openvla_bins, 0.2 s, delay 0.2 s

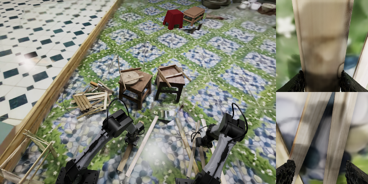R 501 430 1062, -2 65 76, 100 7 -2, 62. L -49 407 1063, -4 64 76, 92 32 -23, 43. Camera 843, 3 -65 -76

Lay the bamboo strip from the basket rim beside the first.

145 130 128 129 129 127 169 146 136 124 129 131 131 81
